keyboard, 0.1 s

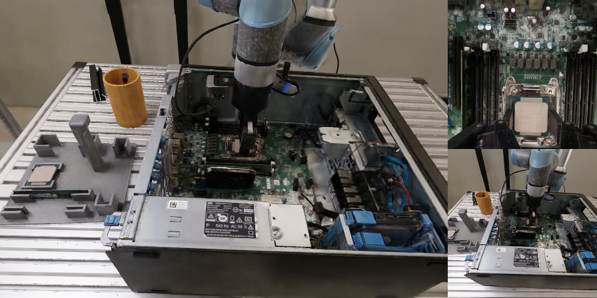R 67 432 440, -1 100 0, 2 0 100, 49. Camera 470, 4 72 70, 100 -5 0

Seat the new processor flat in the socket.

> z25
